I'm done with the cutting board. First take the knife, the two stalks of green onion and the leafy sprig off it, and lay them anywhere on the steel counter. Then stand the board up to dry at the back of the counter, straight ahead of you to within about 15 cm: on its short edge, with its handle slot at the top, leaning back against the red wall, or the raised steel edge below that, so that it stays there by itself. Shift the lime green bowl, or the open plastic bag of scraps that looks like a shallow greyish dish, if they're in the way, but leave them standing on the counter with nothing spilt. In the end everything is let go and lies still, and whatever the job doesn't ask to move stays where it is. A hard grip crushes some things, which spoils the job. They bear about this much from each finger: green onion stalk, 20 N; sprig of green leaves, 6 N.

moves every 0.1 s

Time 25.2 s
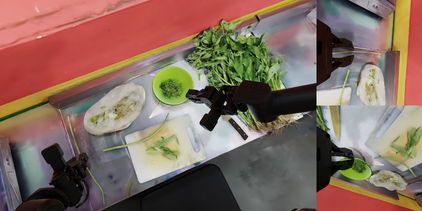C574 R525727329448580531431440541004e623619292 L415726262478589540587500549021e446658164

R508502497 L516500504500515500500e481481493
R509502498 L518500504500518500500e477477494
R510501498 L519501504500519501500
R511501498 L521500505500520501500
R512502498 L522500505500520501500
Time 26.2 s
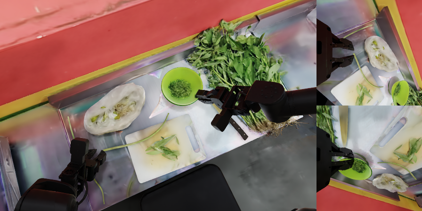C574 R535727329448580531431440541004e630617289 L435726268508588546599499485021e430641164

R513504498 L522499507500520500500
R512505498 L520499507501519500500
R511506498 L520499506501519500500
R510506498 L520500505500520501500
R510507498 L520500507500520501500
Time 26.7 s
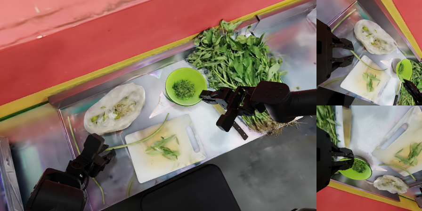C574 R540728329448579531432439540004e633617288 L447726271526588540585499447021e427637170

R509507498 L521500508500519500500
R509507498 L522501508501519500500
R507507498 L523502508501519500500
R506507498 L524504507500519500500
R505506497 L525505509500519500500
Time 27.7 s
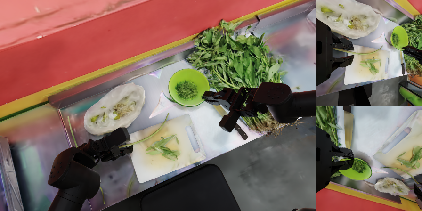C574 R543731329448580531432439541004e634617287 L467729277544587522545500411021e429641184

R501504497 L508502504500506500500
R501504498 L506502503500505500500
R501503498 L506501503501505500500
R501503498 L506502503500505501500
R501503498 L507502503500505501500
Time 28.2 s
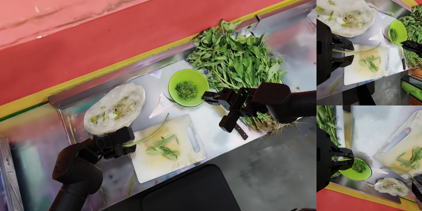C574 R543731329448579531432439540004e633617287 L470730278545587518536500407021e430642187

R501503499 L506501503500503500500
R501502499 L501500501
R501501499 L500500501
R501501499
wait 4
R501501499500500500531 L499506500
R501501500500500500531 L499512500
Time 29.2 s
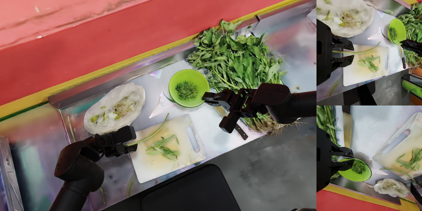C574 R544733328449580530431440541016e634617287 L471732279545587517535500406021e431643189

R505488497500500501526 L500516499
R509478495501500501511 L500516498
R511476494 L500514498
R506485498 L500509499
R504488498 L501505499
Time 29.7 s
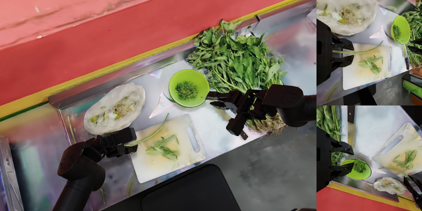C574 R548726324448580530431440541034e640614284 L471737279545588517535500406021e432645189

R503488496 L500503500
R503488495 L500503499
R502489497 L501503499
R501490498 L501502499
R501491499 L501502500
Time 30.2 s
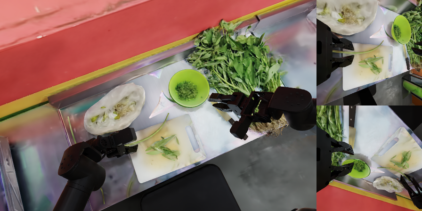C574 R549722321448580530431440541034e644612281 L471738279545588517535500406021e433645190

R501492499
R501492498 L501502499
R500493499
R499495501
R499496503
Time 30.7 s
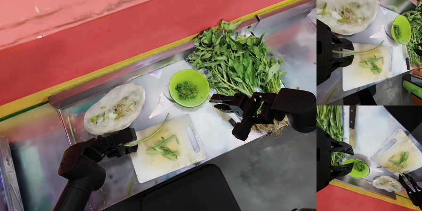C574 R550720320448580530431440541034e645611280 L471739279545587517535500406021e433646190

R499497503
R499497502
R499498501
R499498501
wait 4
L500501499500500500485
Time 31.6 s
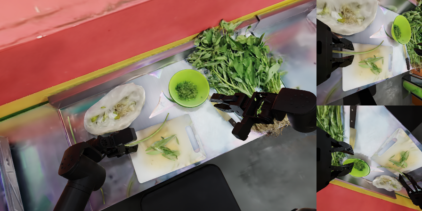C574 R550720320448580531431440540034e645611280 L471738279546587517535500406020e433646190

L500501499500500500485
L499501500500500500488
L498502500
L498502500
L498502500
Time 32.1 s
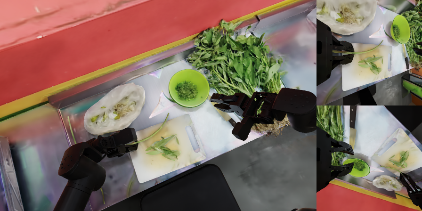C574 R550720320448580531431440540034e645611280 L472738279546587517534500406008e433645189

L498502500
L498494500
L498487500
L498475501
L499466504
L499462506
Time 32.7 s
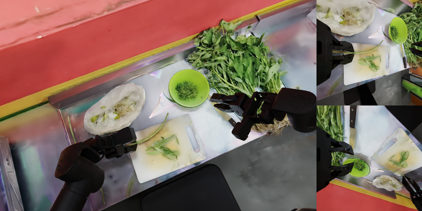C574 R550720320448580531431440540034e645611280 L471730277545588516535499406007e430643188

L500463505
L500468505
L499473505
L499484504
L499491504
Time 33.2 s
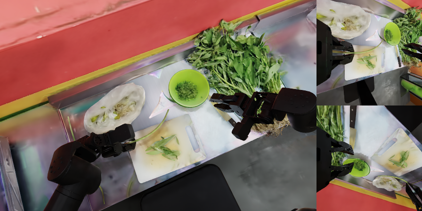C574 R550720320448580531431440540034e645611280 L471720278545588516535500406007e428639187

L500495503
L500495502
L500496502
L500497502
L500498502
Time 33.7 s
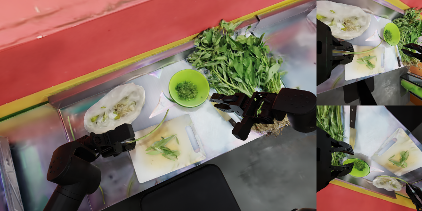C574 R550720320448580531431440540034e645611280 L471719278545588517535500406007e427638187

hold
hold
hold
hold
R500500500500500500520 L498499498500496500500
R500500500500500500520 L495498496500493500500
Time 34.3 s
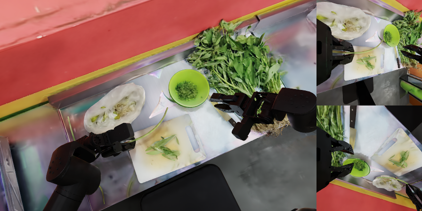C574 R550720320448580531431440540043e645611280 L470718278545587519538500408007e427638185

R498501498499502500516 L491498491500489500500
R496501495497504499506 L489498489500486500500
R491503488495506499500 L487497487499484500500
R488503486495508500500 L486496486499482500500
R484504481494510500500 L485497486500481501500
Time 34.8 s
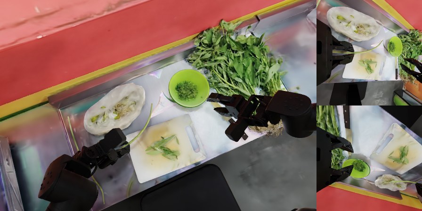C574 R548720318453582533436443552054e642613282 L464716274538587531563500422007e425636176

R482505478492511500500 L486498485500481501500
R480504476492511500500 L488499486499481500500
R481504477492512500500 L487500487499481500500
R479504476492512500500 L488501488500482500500
R479505476492512500500 L488502487500482500500
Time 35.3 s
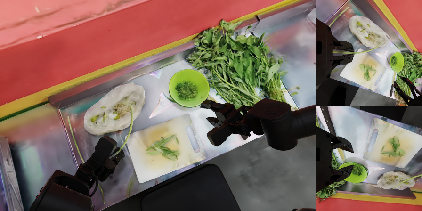C574 R541722309462587532451452572054e632620287 L458716268525587542586501448007e427636166

R478504476492512500500 L488503487499481500500e512514480
R479505476491512500500 L488503488499481500500e516519481
R478504476491512500500 L491503489500481499500
R480505478492513500500 L490503488500481499500
R480505478492513500500e475538489 L490503488500480499500
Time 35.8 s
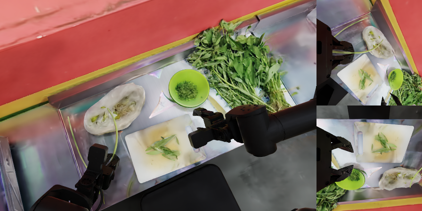C574 R532723300471591528469463587054e620633287 L451717263509587548598501480007e434644158

R481507476491513500500 L489503489500480499500
R481507474491513500500 L490503489500481499500e522519488
R481507475491513500500 L490503489500481500500e520515489
R480506475490514500500 L488503489500480500500
R480505479491514500500 L489504489500480499500
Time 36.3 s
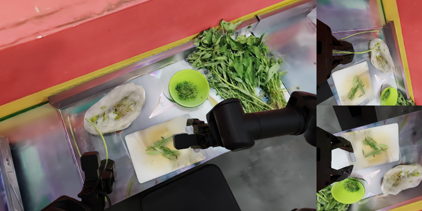C574 R525726288478595521490476597054e607647281 L445717258492587548599501515007e446654153

R479504482492515500500 L490508489499483499500e517509491
R479505480492514500500 L492512490499485499500e510503490
R480508476491514499500e473513490 L493521491499490500500
R480509474491514499500e476509493 L498529493499493499500
R481508478492512499500 L500532493499497499500
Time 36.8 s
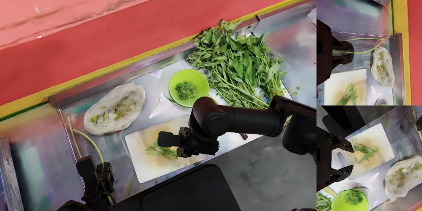C574 R515728279483598513515489598054e595652278 L441725255483587546594500535007e453657150

R485507480494510499500 L502529495
R488506483495508499500 L501525495
R493505487496504499500e494492508 L501515497
R494504490497504499500e496488512 L501513497
R496503496499504499500 L500512498
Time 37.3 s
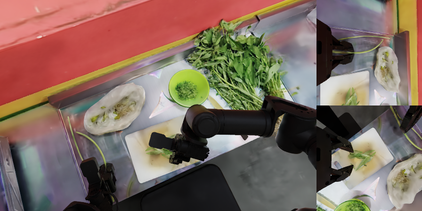C574 R510730272485599508526496597054e590652279 L441734254483587546594500535007e454658149

R495503494498504499500 L500513497
R495503492498503499500 L500511497
R496503493498503500500e497495505 L500509497
R496503492498503500500e498494506 L500507498
R497502496499502499500 L500506498
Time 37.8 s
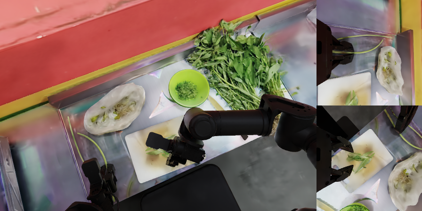C574 R508731269486599506531498595054e588650280 L441738254483587546594500535007e454658148

R496502494498503499500 L500506499
R497502495498502500500 L500504499
R499502497 L500502499
R500502498
hold
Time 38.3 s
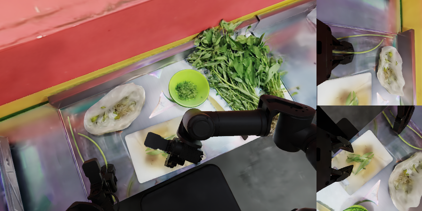C574 R507731268487599505533500594054e587651279 L441739254483587545594500535007e454658149

hold
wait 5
R500506500 L500501500500500500517
R499511500500501500500 L500501500500500500517
R500515499 L500490500500500500514
R500515497 L500481500500499500506
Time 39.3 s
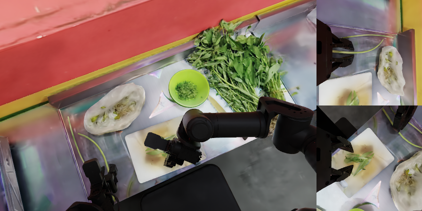C574 R506735268486599505534500594054e587652278 L442739253483588545594500535021e454658148

R501513498 L499478502
R501507498 L499487502
R501503499 L500490501
R500502499 L501490500
R500503499 L500489501
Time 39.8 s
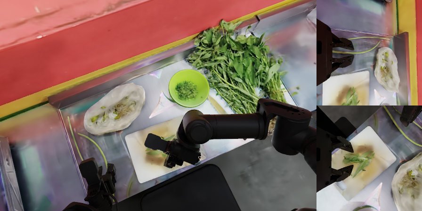C574 R507738268486599505534500594054e587652277 L441731253483588545593500536023e453657148

R500502499 L500491501
R501502499 L500492501
R501502500 L501492501
R501502500e499496504 L501491502
Re499496504 L500493502
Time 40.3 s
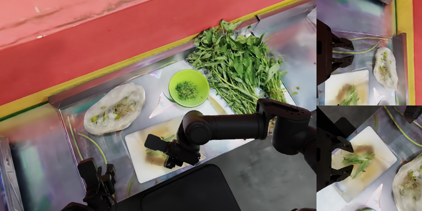C574 R506739267486599504534501594054e586652278 L441728253483588545593500536023e453657148

R501500502 L499495502
L500498501
hold
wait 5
R500500500500501500495
R500500500500501500495
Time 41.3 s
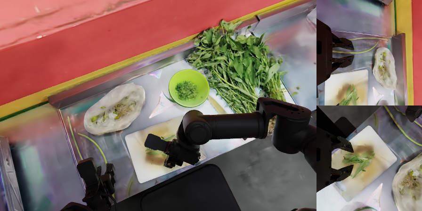C574 R507739268487599505534500594052e586652278 L441727254483588545593500536023e453657148

R500500500500500500495
R500500499500500500495
R500500500500500500495
R500500500500500500495
R500500499500500500495
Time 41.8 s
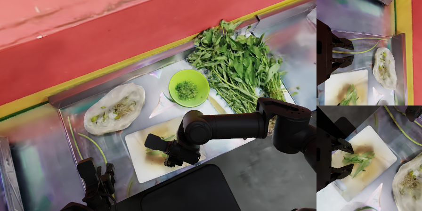C574 R507739268487599505534500594044e586652278 L441727254483588545593500536023e453657148

R500500500500500500495
R500500500500500500495
hold
hold
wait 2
R500493500
